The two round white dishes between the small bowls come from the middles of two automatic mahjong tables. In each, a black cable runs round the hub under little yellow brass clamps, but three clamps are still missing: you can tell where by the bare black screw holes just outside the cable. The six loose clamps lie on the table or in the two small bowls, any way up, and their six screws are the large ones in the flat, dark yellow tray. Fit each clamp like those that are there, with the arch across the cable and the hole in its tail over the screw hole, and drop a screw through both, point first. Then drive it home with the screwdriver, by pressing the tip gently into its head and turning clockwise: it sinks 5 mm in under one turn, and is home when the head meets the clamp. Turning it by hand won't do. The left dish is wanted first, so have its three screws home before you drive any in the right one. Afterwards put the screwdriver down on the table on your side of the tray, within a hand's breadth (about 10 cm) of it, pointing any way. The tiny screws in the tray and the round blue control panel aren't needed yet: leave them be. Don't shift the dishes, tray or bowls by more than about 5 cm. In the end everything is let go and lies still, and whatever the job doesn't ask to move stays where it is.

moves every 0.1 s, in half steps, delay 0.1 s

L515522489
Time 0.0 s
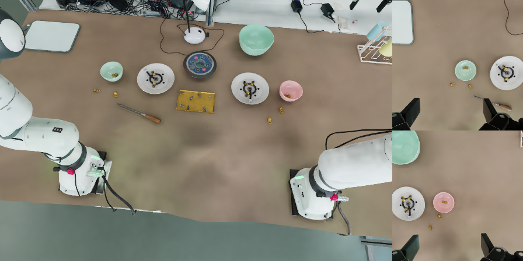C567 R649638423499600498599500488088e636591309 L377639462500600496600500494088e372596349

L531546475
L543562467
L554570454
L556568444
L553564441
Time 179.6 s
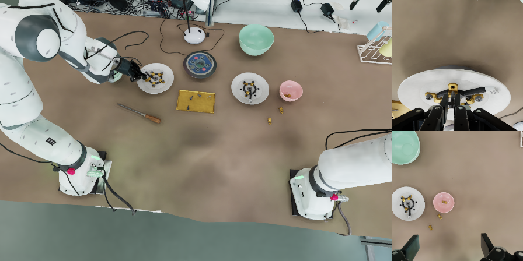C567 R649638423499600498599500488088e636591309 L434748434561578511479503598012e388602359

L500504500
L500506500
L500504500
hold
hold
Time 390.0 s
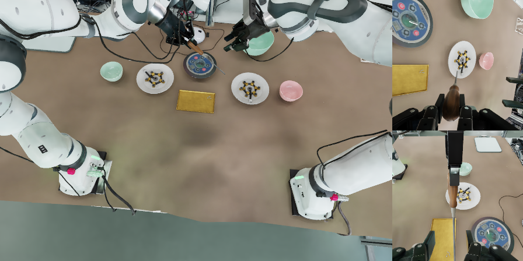C567 R531671418429570507507498600049e625592309 L499677422566575496576435505024e385593335

R510422495 L453500493485486518490
R508450497 L436500495483480523490
R508478495 L416504496480474529490
R507496494 L398508497479470533490
R507500494 L390508497480468531490
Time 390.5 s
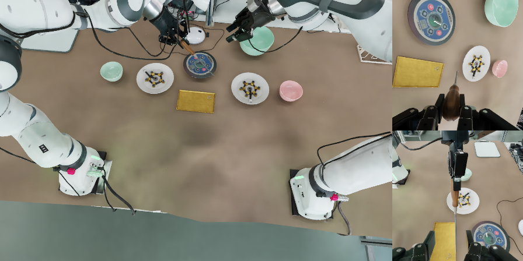C567 R532660418429570507507498600049e627591306 L490678423556583496582446520024e383592334

R507500494 L407506492484474524490
R507500494 L405510490486474525490
R506500496 L400514487486472527490
R504498500 L409514487486476525490
L404512489488474525490
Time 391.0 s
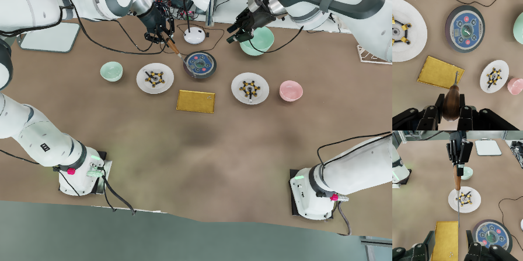C567 R532660417429571505507500600049e627591306 L474679425544590497584460538024e379591331

R498496499 L397512490489470528490
R496496499 L407512490491472524490
L404512489490470526490
L397512490489468528490
L410510489493472525490
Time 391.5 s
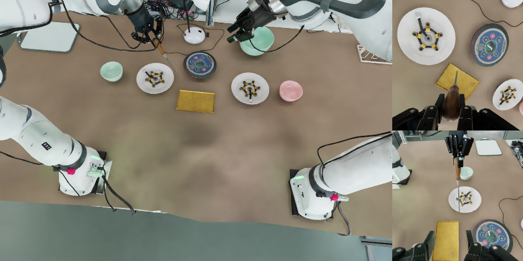C567 R532660417429571505507500600049e627591306 L459681427532595498581474553024e376591329

L409510491494470526490
L412512490494470526490
L421510487495472524490
L428510487495474524490
L434508488498474523490
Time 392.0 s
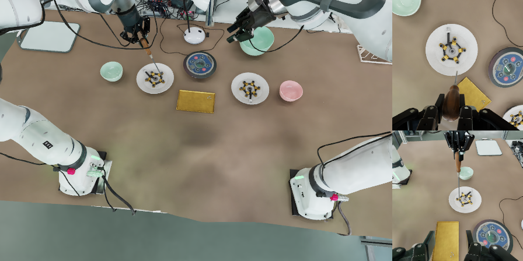C567 R532660417429571505507500600049e627591306 L446683428519598499574486566024e374590328

L440508488498476523490
L449506487499478519490
L461504485499484515490
L465502485499484515490
L463502484500484517490
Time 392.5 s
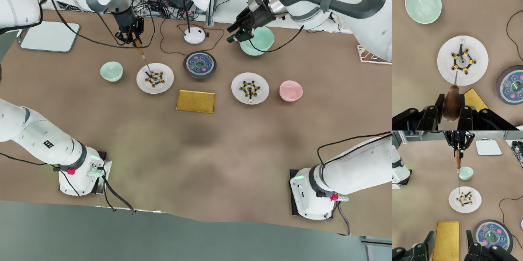C567 R532660417429571505507500600049e627591306 L439684429512599499566493575024e374590327

L463502486501482520490
L463502486501480520490
L465502486501480520490
L468500488501484515490
L475500488499452513490
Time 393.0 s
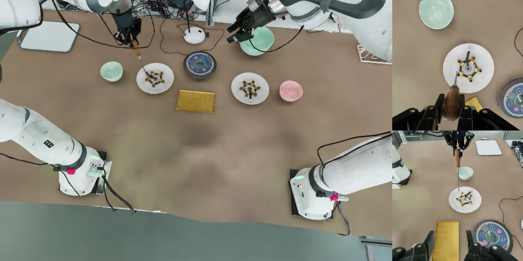C567 R532660417429571505507500600049e627591306 L435685429504600500559498580024e374590327

L478498490498418510490
L480498490498392510490
L482498491499380508490
L482498491499376508490
L482498491499374508490
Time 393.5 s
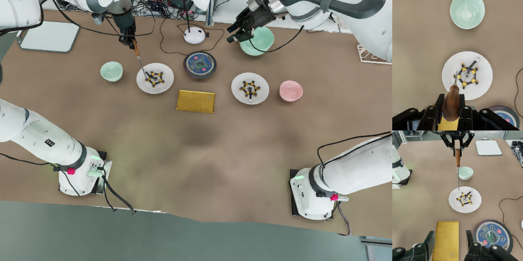C567 R532660417429571505507500600049e627591306 L434685428503600500507500600024e374590327

L484498492499412508490
L485498490500450506490
L485498490500476506490
L485498490500488506490
L485498488500492506490
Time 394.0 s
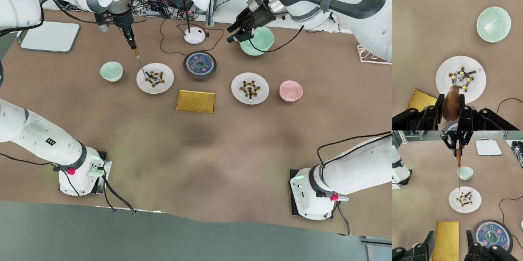C567 R532660417429571505507500600049e627591306 L434685429502600500465501594024e375590327

L487498489500494506490
L487498489500496506490
L490496492
L491498495
L494500498
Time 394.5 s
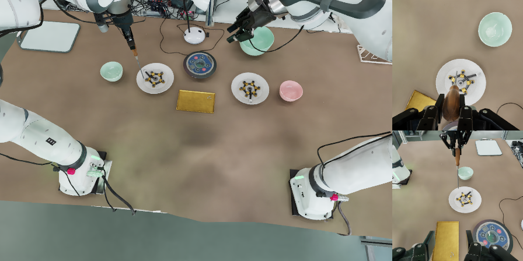C567 R532660417429571505507500600049e627591306 L433685427500600499462501592024e375590326

L496502499
hold
hold
hold
hold
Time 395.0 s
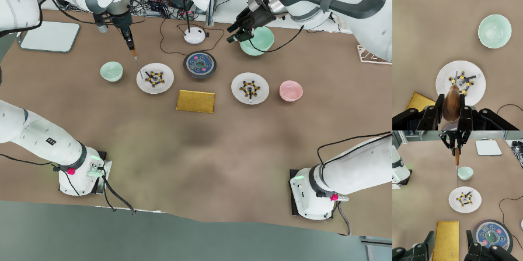C567 R532660417429571505507500600049e627591306 L432685427499600499462500592024e375590326

hold
L509504516
L514508531
L518512543499500502490
L522516554
L525518557497500503490
L524524550
L521528540
L516524530
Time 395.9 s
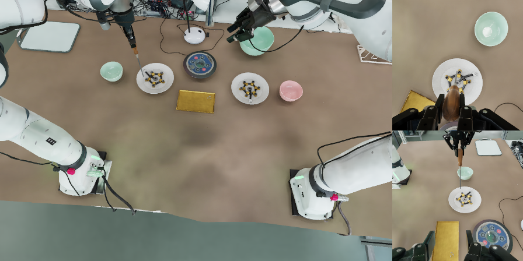C567 R532660417429571505508500600049e627591306 L433686431498600499462500592024e376591330

L514522525
L513522522
L513522522
L512524524
L512524524
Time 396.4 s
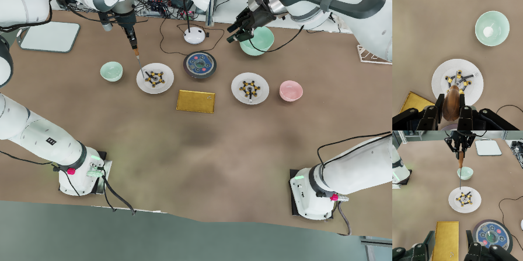C567 R532660417429571505508500600049e627591306 L434688432498600498462501592024e378591332

L511524521
L511522521
L511520521
L512518520
L510516519
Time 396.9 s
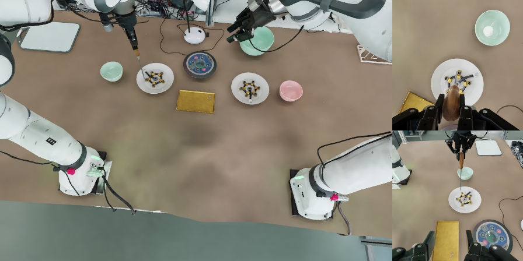C567 R532660417429571505507500600049e627591306 L434690432498600498462501592024e378591333

L510516519
L510516519
L509514516
L508510514
L505502510
L503496508
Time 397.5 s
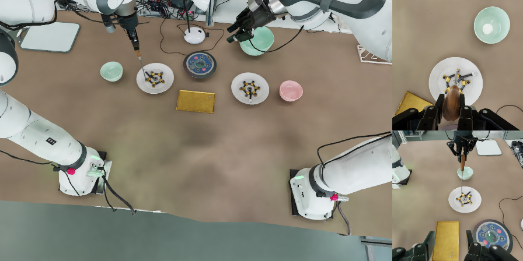C567 R532660417429571505508500600049e627591306 L435692434498600498462501592024e379592335

L502492505
L500494500
L499496497
L498498495
L496500494
